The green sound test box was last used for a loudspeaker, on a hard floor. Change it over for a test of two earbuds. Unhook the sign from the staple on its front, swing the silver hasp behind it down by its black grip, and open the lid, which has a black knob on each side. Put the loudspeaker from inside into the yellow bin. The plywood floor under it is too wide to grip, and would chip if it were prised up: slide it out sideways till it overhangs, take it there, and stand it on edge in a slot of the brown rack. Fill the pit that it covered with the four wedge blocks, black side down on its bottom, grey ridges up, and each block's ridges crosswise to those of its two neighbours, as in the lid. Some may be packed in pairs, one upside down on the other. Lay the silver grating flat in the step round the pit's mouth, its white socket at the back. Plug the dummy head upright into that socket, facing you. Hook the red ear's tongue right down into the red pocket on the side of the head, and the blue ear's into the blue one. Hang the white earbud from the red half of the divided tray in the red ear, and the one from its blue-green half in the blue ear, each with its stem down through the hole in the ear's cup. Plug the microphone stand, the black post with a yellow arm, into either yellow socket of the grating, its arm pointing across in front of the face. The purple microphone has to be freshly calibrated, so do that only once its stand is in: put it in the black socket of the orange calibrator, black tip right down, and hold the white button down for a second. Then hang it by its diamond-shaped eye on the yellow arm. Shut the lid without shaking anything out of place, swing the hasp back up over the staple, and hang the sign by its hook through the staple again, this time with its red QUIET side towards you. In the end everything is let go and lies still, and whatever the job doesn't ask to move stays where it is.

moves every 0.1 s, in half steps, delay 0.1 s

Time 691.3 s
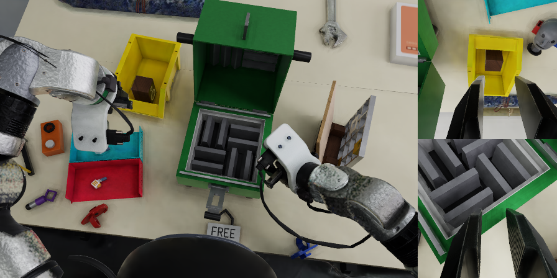C566 R527645306457570557576495565018e575603246 L458623323503594535401499511025e437584276

R557472489524562518500
R565476486519564514500
R569488484515566515500
R575498481513568511500
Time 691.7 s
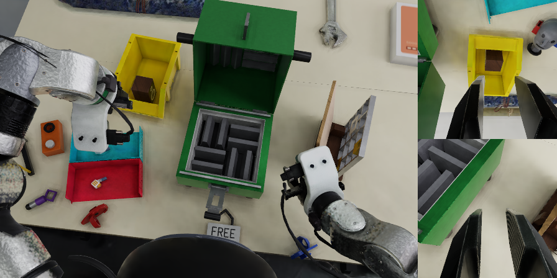C566 R540644302479562576595496530018e578602233 L458623323503594535401499511025e437584276

R581502485515568509500
R587504488514568505500
R596504498516568501500
R603502505518568498500
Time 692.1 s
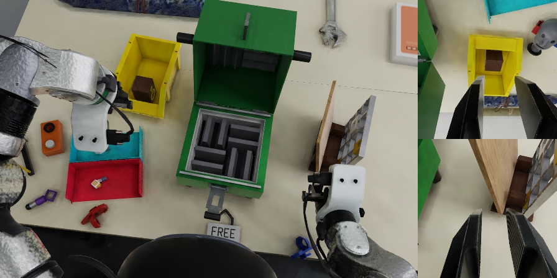C566 R555646299510556582599500488018e578604226 L458623323503594535401499511025e437584276

R570504502510544497500
R534506497502520498500
R508502497
R502504496
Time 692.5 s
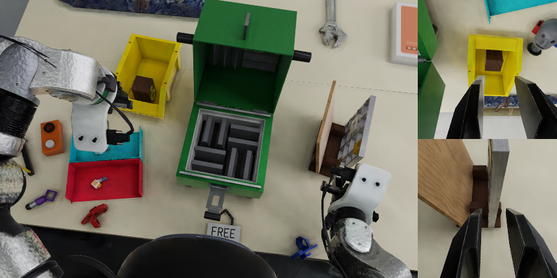C566 R566646300531551581593500465018e578608225 L458623323503594535401499511025e437584276

R499504494
R499504494
R500504496
hold
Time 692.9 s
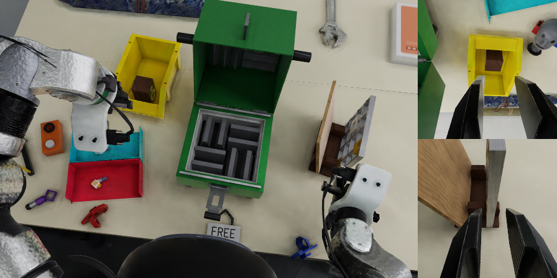C566 R567646300531551580593500464018e578608225 L458623323503594535401499511025e437584276

hold
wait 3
R503508512500498500511
R506514524500498502511
R513520535500498500506
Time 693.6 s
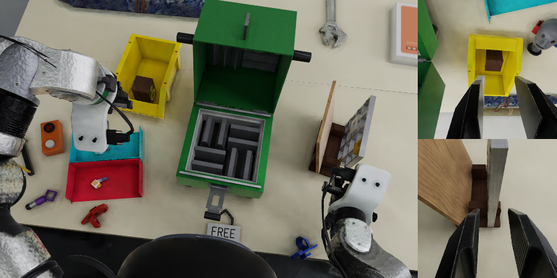C566 R566647300531551580593500464022e578609225 L458623323503594535401499511025e437584276

R517524537
R517522529
R514518521
R507510511
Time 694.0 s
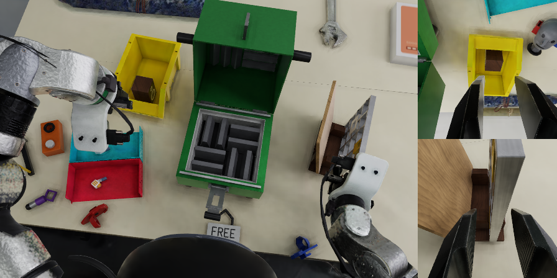C566 R568650306529551581594501465027e577613229 L458623323503594535401499511025e437584276

R505502506
hold
R500496504
R502496504
R502496502
R502498502
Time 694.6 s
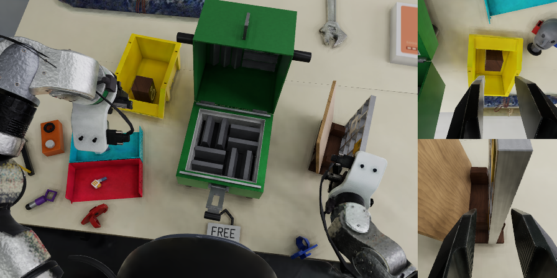C566 R569652307530552580594500465027e576614230 L458623323503594535401499511025e437584276

hold
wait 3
R500498502502500500473
R500498502502500500473
R500498502500500500487
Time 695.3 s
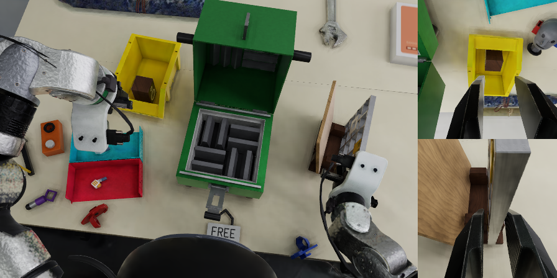C566 R569652307530552580594500465012e576614230 L458623323503594535401499511025e437584276

R500498500500500500492
R500498500500500500492
R500498500500500500492
hold
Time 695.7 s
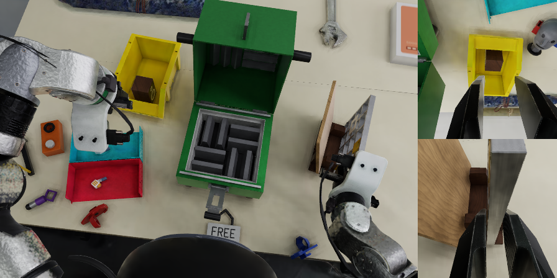C566 R569652307530552580594500465010e576614230 L458623323503594535401499511025e437584275

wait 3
R498490500 L530492501508510477489
R500480500 L560484503514520457489
R498472500 L581476503521528444494
R498470500 L589468504523530442500
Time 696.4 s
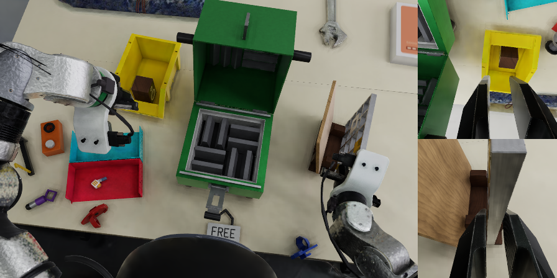C566 R569649307530552580594500466010e577612230 L463622323520590537403515517014e435586274

R498472500 L587462502525530442500
R500472500 L587458502527530441500
R498454504512500497492 L582456499527530441500
R497432508522500494492 L580454499529530441500
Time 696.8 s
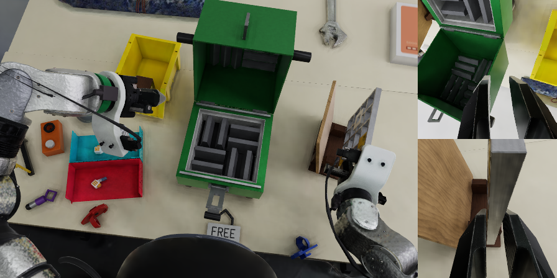C566 R569644307530551581594499466010e578609230 L478619323557572540418544537014e431592273

R485416515543500486492 L576452495529530441500
R478404522558500477492 L576450493531530441500
R467398517568498472492 L569450490531530441500
R465398511568496470492 L565450488531530441500
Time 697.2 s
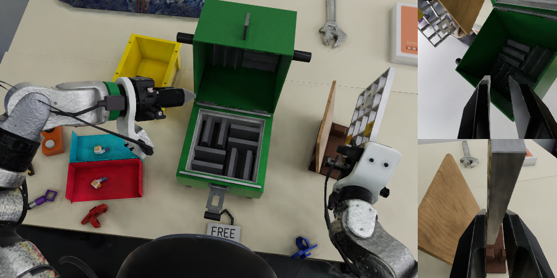C566 R566630310533527591594500466010e577611230 L492615322584541535446562557014e430599272

R452398500568492470492 L557450485533528443500
R443400495568492470492 L553452481535528443500
R416422481562484472492 L548454476535524443500e528564504
R393444473558480475492 L544454474535522441500e537566505
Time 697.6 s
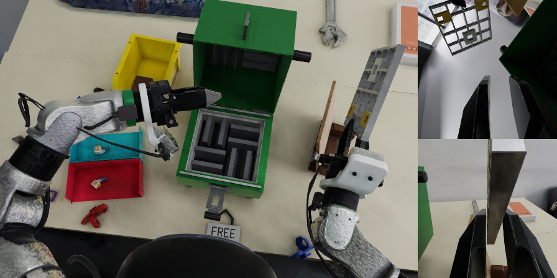C566 R560614311532489594595498468010e575617231 L502610319597509524476565572014e432607273

R375474471546474476492 L538454471537520441500
R363486474538470477492 L533454469537518441500
R364494502526470476492 L516470480525508462500
R364496526518470476492e441542559 L503484494515502483500
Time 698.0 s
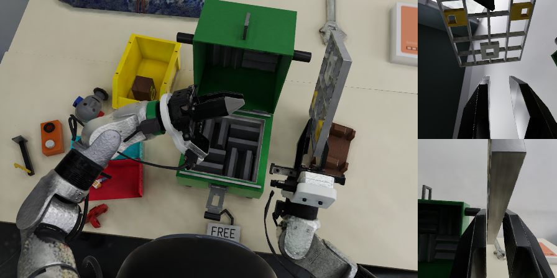C566 R538605308513454588598493482010e567628236 L512604313594468506512552585014e440619273

R412504526508482481492e459526540 L496492498506500495500
R457512510501492490492 L498494498
R486508499499496494492 L500492496
R488502497 L500492496
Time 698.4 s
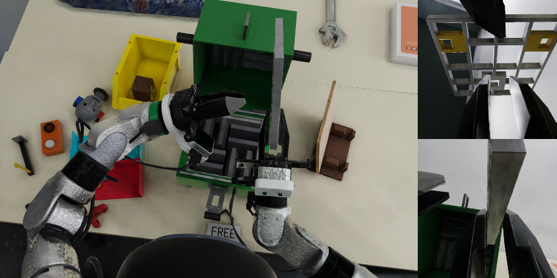C566 R525605312501449586598485490010e561632243 L512603314593464505514549586014e442621273

R488502497 L500494496
R488502497 L500494496
R490500497 L500496498
R494498497
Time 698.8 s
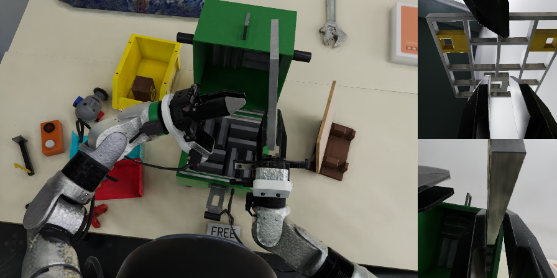C566 R524605312500449586598484491010e561632243 L512602313593463505515548587014e442621273

hold
hold
hold
hold
